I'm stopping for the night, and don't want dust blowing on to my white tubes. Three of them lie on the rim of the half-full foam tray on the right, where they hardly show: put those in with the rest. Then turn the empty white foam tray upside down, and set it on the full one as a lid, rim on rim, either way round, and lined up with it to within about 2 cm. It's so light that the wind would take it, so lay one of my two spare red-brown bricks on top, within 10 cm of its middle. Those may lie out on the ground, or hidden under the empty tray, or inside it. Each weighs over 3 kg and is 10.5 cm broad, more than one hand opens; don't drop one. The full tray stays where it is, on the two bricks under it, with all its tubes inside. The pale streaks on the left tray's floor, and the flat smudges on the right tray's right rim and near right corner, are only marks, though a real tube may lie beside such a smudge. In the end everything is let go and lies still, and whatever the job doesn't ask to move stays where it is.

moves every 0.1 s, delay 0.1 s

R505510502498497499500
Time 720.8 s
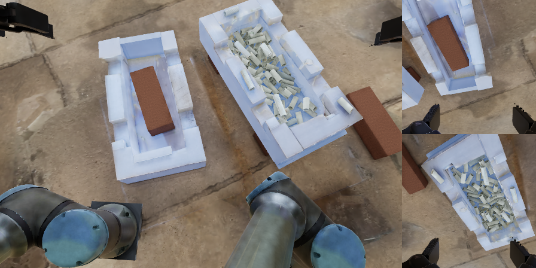C572 R584589323500588548400498504087 L416589331502588547400500504087

R510520504495494499500
R519536508491489497492
R523544510489487497492
R529555512487484496486
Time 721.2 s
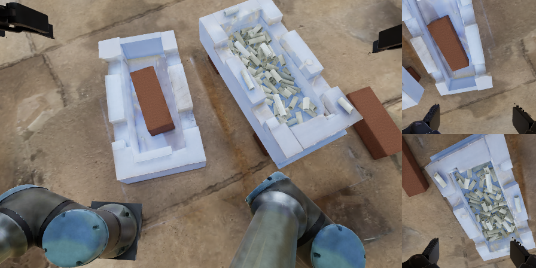C572 R590600325498592540400501493080 L416589331502588547400500504087

R531559512486483496494
R532561512486481495488
R531561512486481495494
R532561513486481496487
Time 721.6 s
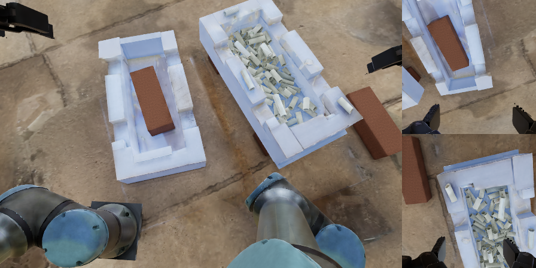C572 R602621330496597522405503470067 L416589331502588547400500504087

R532561513485482496494
R529562512485482496487
R526563511486482495494
R518560508491488497494
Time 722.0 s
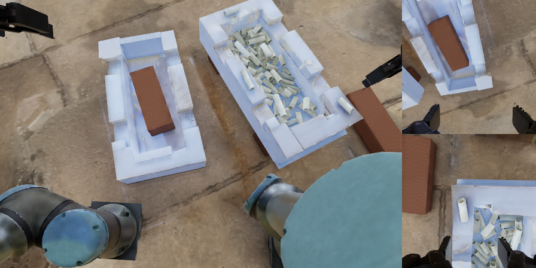C572 R612644334499600503414500449054 L416589331502588547400500504087

R512555505496495499500
R504542501
R502532500
R500516500
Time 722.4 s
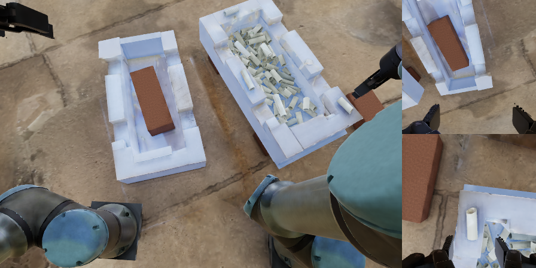C572 R615661335500600500416500445055 L416589331502588547400500504087

R500507500
hold
hold
R500511500501499500500
R500521500
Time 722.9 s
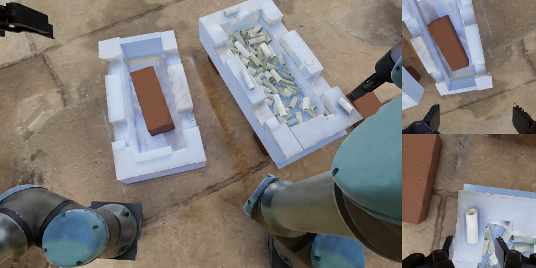C572 R615663335500600500416500445055 L416589331502588547400500504087

R500531500500498499500
R500532500
R499530499500499499494
R499525500500500500494
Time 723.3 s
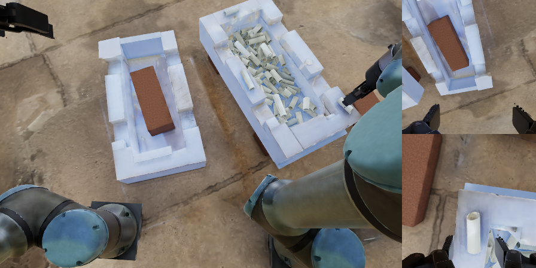C572 R616674335501600500417501444055 L416589331502588547400500504087

R499521500500500500490
R500520500
R499513499500500500460
R500506500500500500460
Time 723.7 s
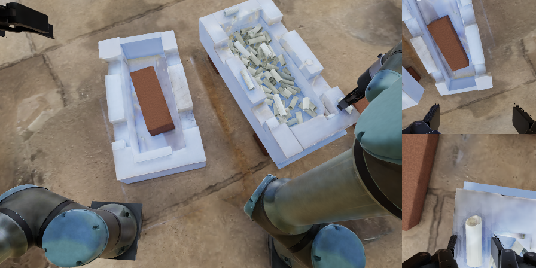C572 R615681335501600500417501444044 L416589331502588547400500504087

R500500500500500500460
R500500500500500500470
R500500500500500500481
R500500500500500500481
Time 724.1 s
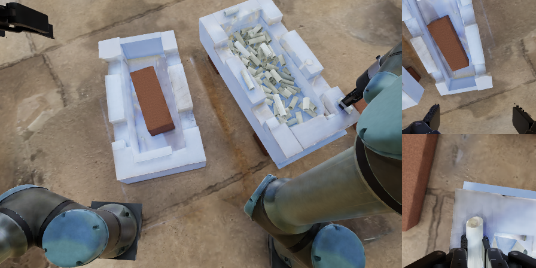C572 R615681335501600500417501444019 L416589331502588547400500504087

R498487502500500500481
R495474504
R476472517
R459480528
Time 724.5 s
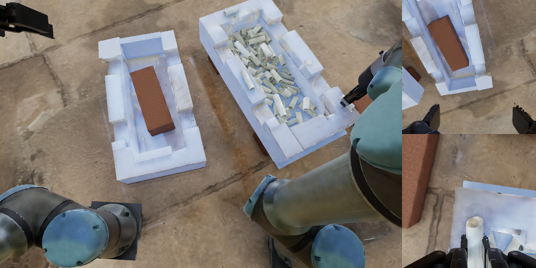C572 R613675337500600500417500444019 L416589331502588547400500504087

R443491538
R440496540
R441503539
R445506536
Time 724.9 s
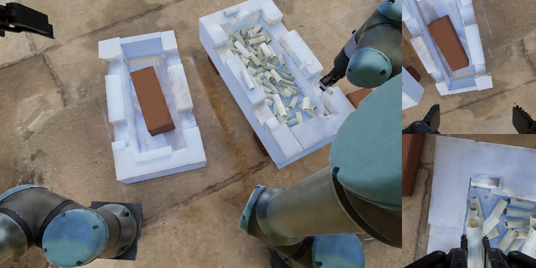C572 R594672349501600500417501444019 L416589331502588547400500504087

R461517526
R473527518
R489536508
R494540503
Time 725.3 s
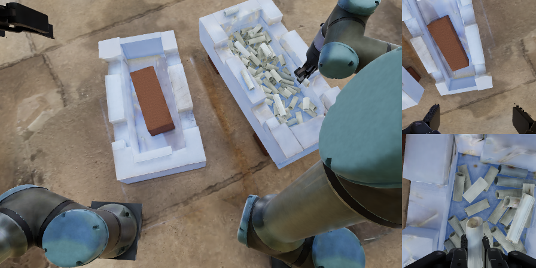C572 R580681359501600501417501444019 L416589331502588547400500504087

R499536500
R499532499
R499518499
R500508499
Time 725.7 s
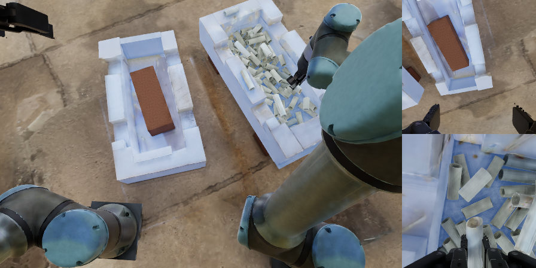C572 R580691359501600500417501444019 L416589331502588547400500504087

hold
hold
R500500500500500500521
R500500500500500500521
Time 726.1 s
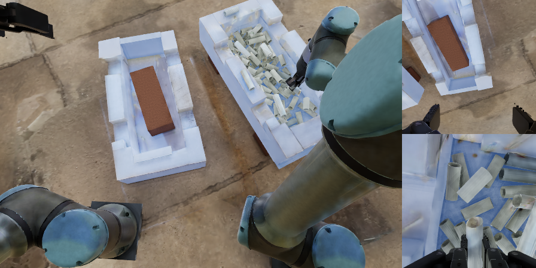C572 R580692358501600500417501444019 L416589331502588547400500504087

R500500500500500500521
R500500500500500500514
R500489500
R500478500
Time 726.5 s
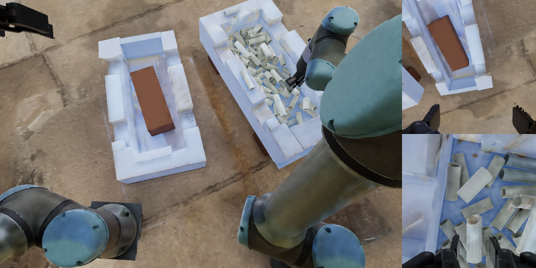C572 R580692358500600500417500444040 L416589331502588547400500504087

R498460501
R496451501
R478449502500503500500
R462454502500506500500
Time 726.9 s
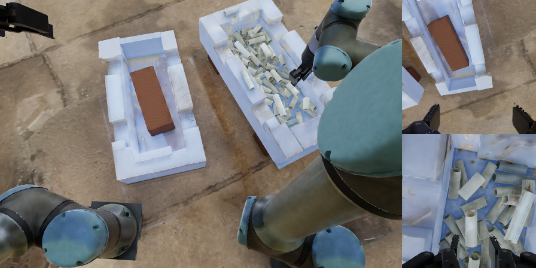C572 R578676358500600500417500444040 L416589331502588547400500504087

R444468503500508500507
R439478503501509500507
R435487503500509500511
R436486502500509501505
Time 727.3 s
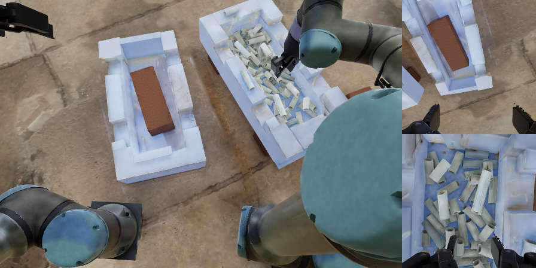C572 R556667359500600500411500454046 L416589331502588547400500504087

R443488502500508501507
R450491501500507501500
R464493502500506500500
R472495501500504500500
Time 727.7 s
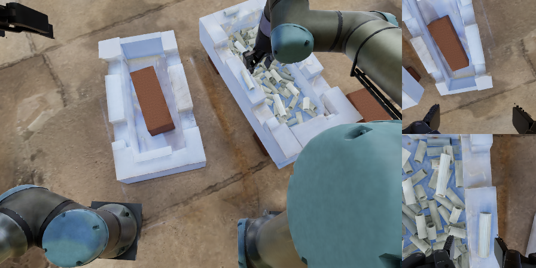C572 R539663360500600500408500462053 L416589331502588547400500504087

R487498501
R494500500
R500500501
hold
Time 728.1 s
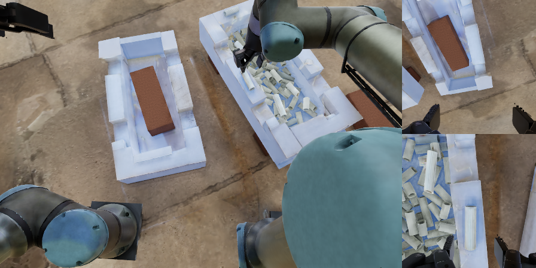C572 R534663360500600500407500464053 L416589331502588547400500504087

R500510501
R501521501
R502531501
R502533501
R501530500
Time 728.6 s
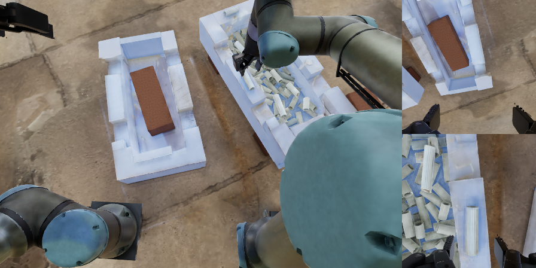C572 R535671360500600500407500464053 L416589331502588547400500504087

R501526499
R501522499500501499491
R500521499500501499491
R500513500500500500460
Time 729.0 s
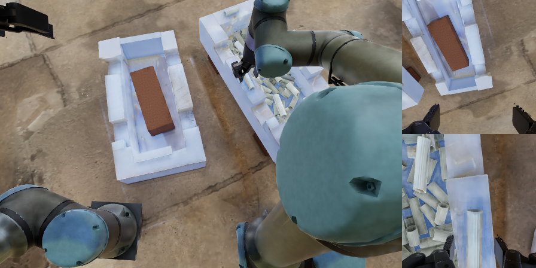C572 R535680360501600500406501465045 L416589331502588547400500504087

R499506499500500500460
R500501499500500500460
R500501499500500500470
R500500500500500500481
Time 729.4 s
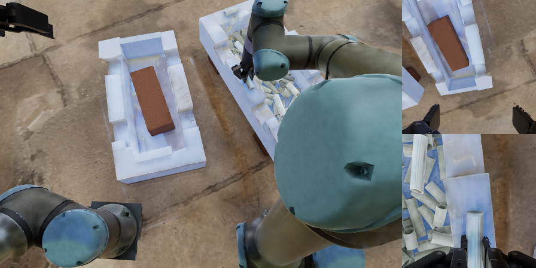C572 R535681360500600500406501465019 L416589331502588547400500504087

R500500500500500500481
R502488501500500500481
R504476502
R522472513
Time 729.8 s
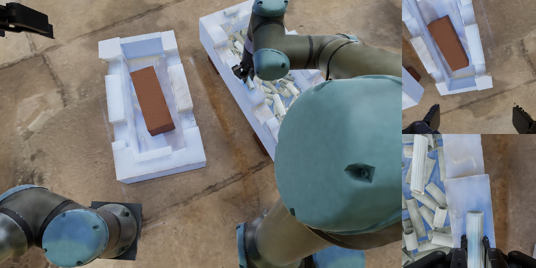C572 R536678360500600500407500464019 L416589331502588547400500504087

R539479523
R551493530
R550503529
R537518521
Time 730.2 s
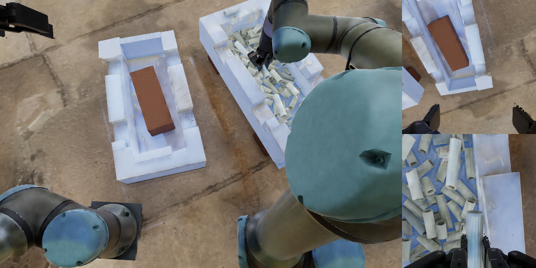C572 R549674368500600500407500464019 L416589331502588547400500504087

R524526514
R509535506
R505537502
R501534500
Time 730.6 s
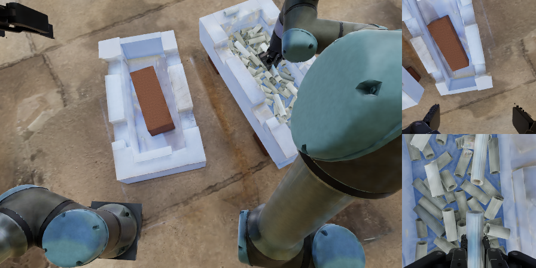C572 R557685373500600500407501464019 L416589331502588547400500504087

R500529500
R500517500
R500508500
hold
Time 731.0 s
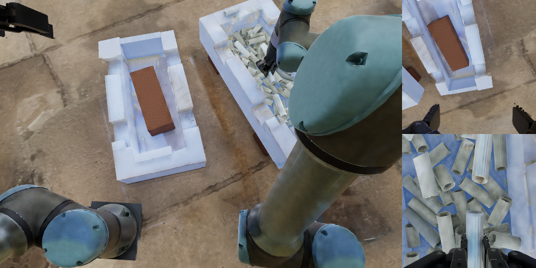C572 R557692373500600500407500464019 L416589331502588547400500504087

hold
hold
R500500500500500500521
R500499500500500500521
R500500500500500500521
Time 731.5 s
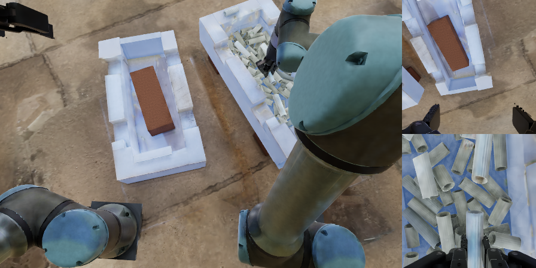C572 R557692373500600500407500464025 L416589331502588547400500504087

R500500500500500500514
R500486500
R500473500
R497451506
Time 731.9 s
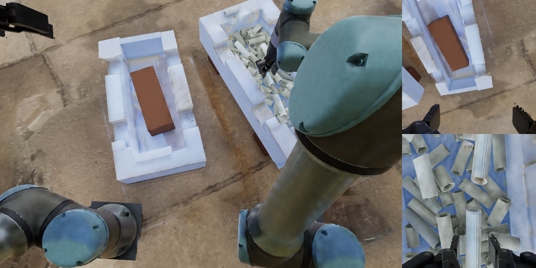C572 R557688372500600500407500464040 L416589331502588547400500504087

R494441512
R487449525502513501500
R483466533503525502500
R476484543504534503505
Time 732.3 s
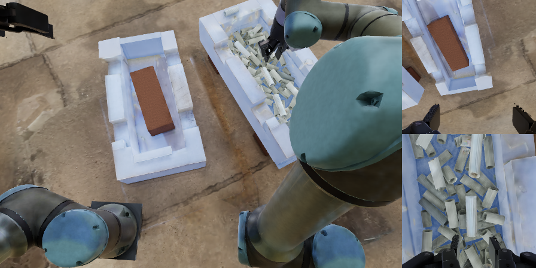C572 R554671380499600502402500478040 L416589331502588547400500504087

R474489548503534503505
R471493552503534503507
R472493552503534503500
R471494552504534503500
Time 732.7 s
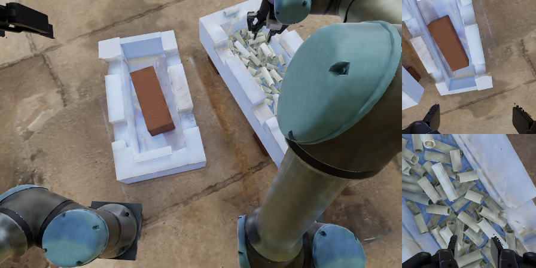C572 R546668396498600506401497516045 L416589331502588547400500504087

R472494552504534503500
R471494552504533503505
R472494552503533503505
R472494552503534503507
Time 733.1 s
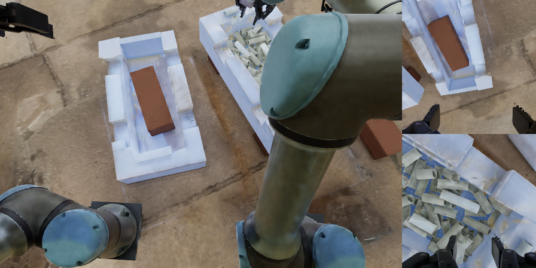C572 R534665418498599513420490560051 L416589331502588547400500504087

R473494551503534503500
R477495541503528502500
R482496532503521502500
R491499515501510501500
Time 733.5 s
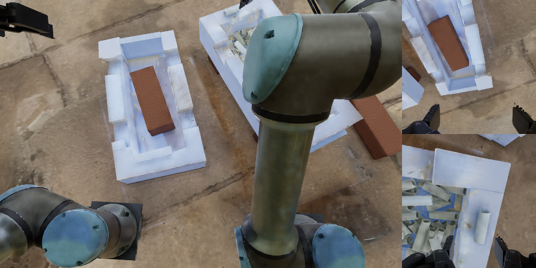C572 R526663434500599517447486584053 L416589331502588547400500504087

R496500506500504500500
hold
hold
hold
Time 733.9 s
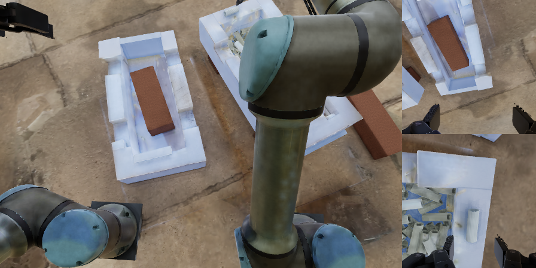C572 R525663435501599517450485586053 L416589331502588547400500504087

hold
R499510502500501500500
R498520504500502501500
R498530505500503501500
R498533504499504501500
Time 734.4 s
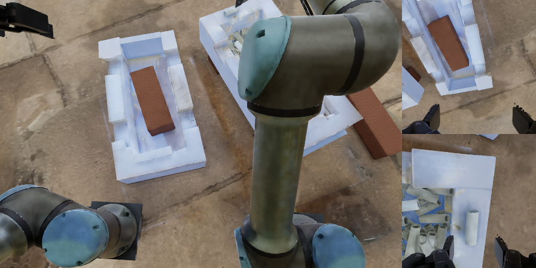C572 R525667436501598517452485586053 L416589331502588547400500504087

R499531504
R499526504
R500521504501500500491
R500520503500500500491
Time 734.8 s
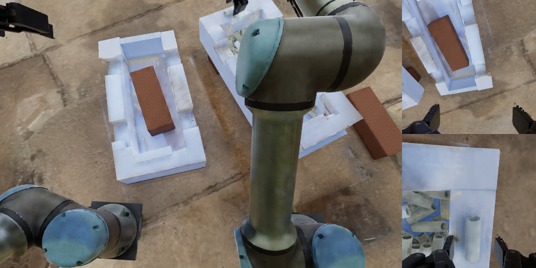C572 R525679438500599517455485588053 L416589331502588547400500504087

R500513501500500500460
R500506500500500500460
R500499500500500500460
R500500500500500500470
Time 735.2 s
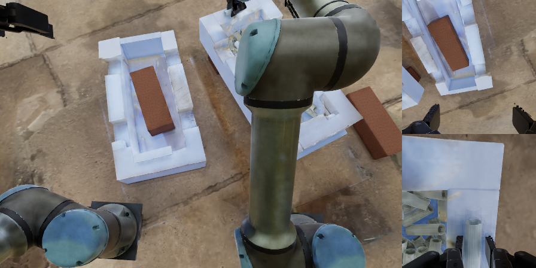C572 R525682438501599517455485588020 L416589331502588547400500504087

R500500500500500500480
R500500500500500500480
R501489498500500500480
R502477497
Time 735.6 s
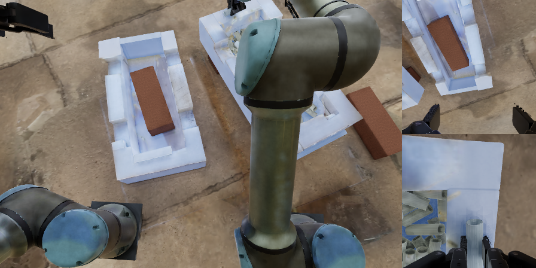C572 R525682438501599516455486588020 L416589331502588547400500504087

R513472485
R525476472
R537486459
R540493455
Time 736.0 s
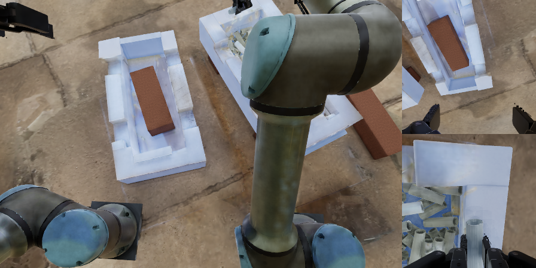C572 R530674431501599517454485588020 L416589331502588547400500504087

R537504458
R532509464
R521519477
R513525486
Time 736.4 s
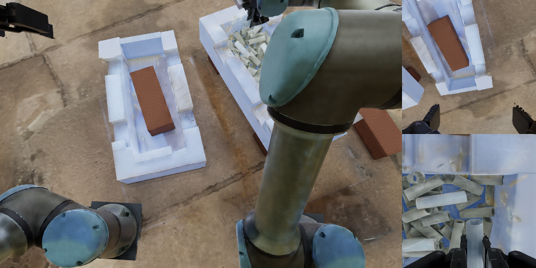C572 R544677415501599517455485588020 L416589331502588547400500504087

R505531495
R503535498
R501532500
R501527500
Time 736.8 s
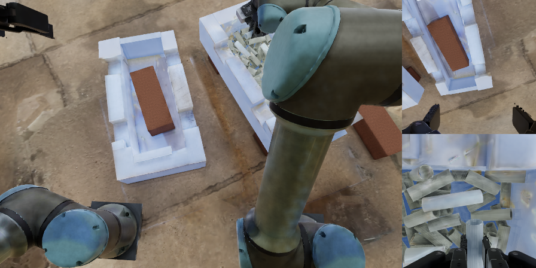C572 R545689414501599517455485588020 L416589331502588547400500504087

R501515499
R501506499
R501500500
hold
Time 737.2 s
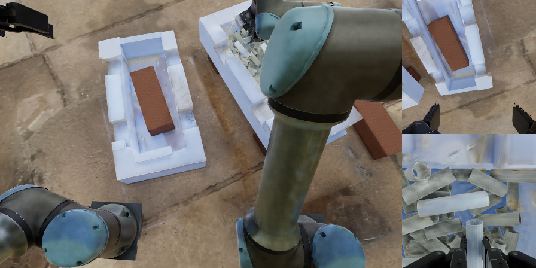C572 R545692414501599517455485588020 L416589331502588547400500504087

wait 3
R500500501500500500520 L506502511498503500500
R500500500500500500520 L511504522497505499500
R500500500500500500520 L520508541494510498500
R500501500500500500514 L525511551492513498500
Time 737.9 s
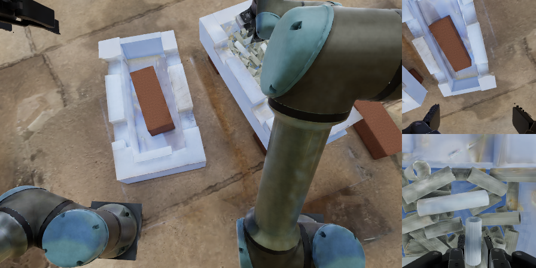C572 R545692414501599517455485588037 L420590337505590544401501510087

R500488500 L529521562490517498500
R500476500 L529528565489518498500
R496456497 L526541564488520497494
R493446495 L523547560487521497494
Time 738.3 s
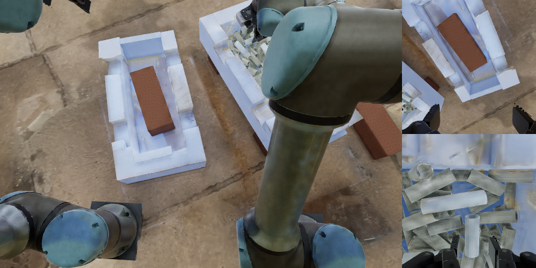C572 R545686414501599517454485588039 L430600361516595528405506532087

R474456479502501501505 L516558551487522497493
R458474465503502502505 L512563545486522497500
R445497453503502503509 L506571536486523497500
R444505452503502502505 L503574530485524497500
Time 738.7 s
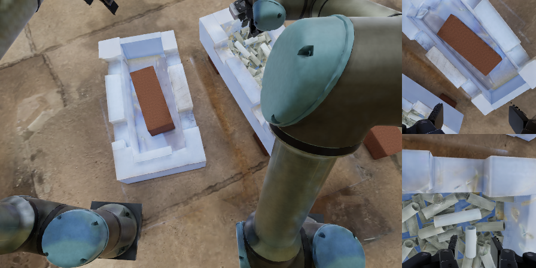C572 R532674403499598519456482588044 L435623378524597505418518555080

R443511451503502502509 L498578522486523497500
R443511451504502502505 L495579518486522497500
R445511452504502502509 L491580511488520497500
R444511451504503502500 L490579508488519497500
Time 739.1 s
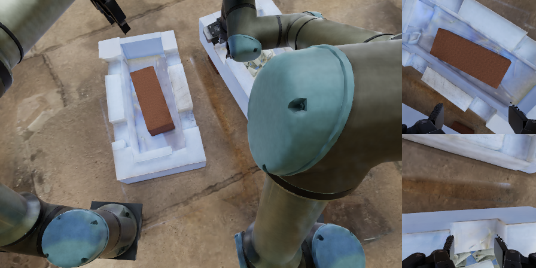C572 R514678388497597523459478588053 L434648384526595484435530570080

R444510451503503502508 L488579503489518497500
R444511451503503502500 L487578502489517497500
R444511451504502502508 L486568500491515498500
R444512451504502502505 L488559500492512499500
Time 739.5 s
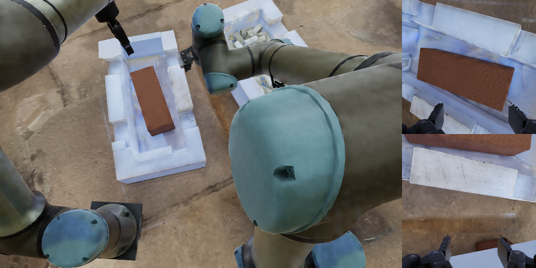C572 R494683370495596527463473589061 L430676385524591465454542578080

R443511451504503503511 L492541499495509499500
R444511452504503503506 L494530499496506499500
R444512451505504503513 L497513500498503500500
R444513451505503503507 L498506501
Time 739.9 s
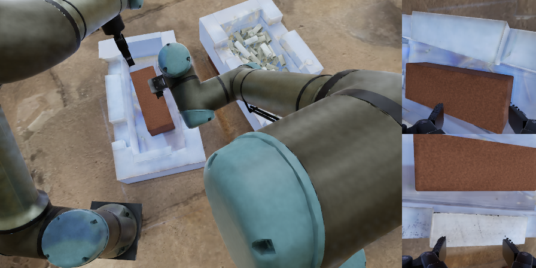C572 R470687350493594533467466588072 L427691385520588456463548579080

R445512454506504504508
R447511457506504504500
R456507467508506505500
R464504476509507506500
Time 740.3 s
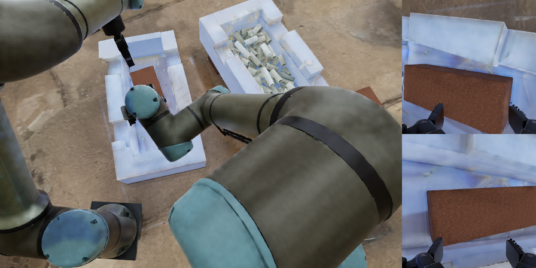C572 R451691335490591541474458587080 L427691385520588456463548579080

R481501489506505504500
R492502494502502502500
R500501499
R500499500
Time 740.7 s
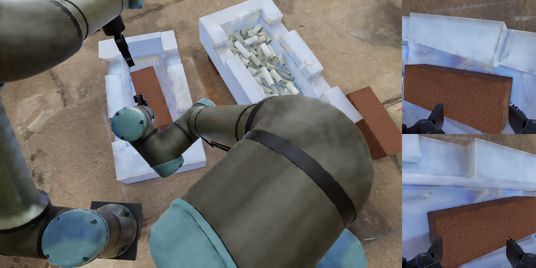C572 R446691332488588546480452585080 L427691385520588456463548579080

hold
hold
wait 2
R500509500 L500510498
R500520499500499499500 L500520497501499499500
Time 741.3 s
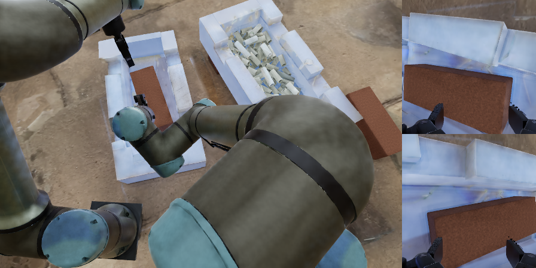C572 R446692332488588546480452585080 L427692385520588456463548579080

R501531499 L499531495
R502534498 L499534495
R501534499500499499500 L499534495500499500500
R501533499 L500532495
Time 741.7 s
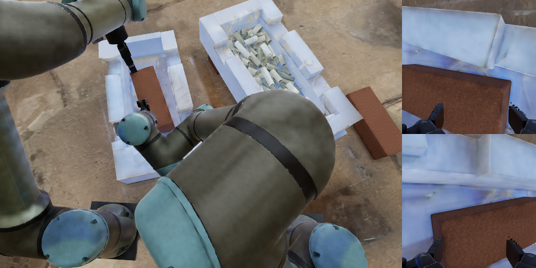C572 R446703331488588546478452585080 L427704384521588457462548580080

R500530501 L500529495
R499527503 L501527495
R498520504 L501520495
R498514505 L502514495
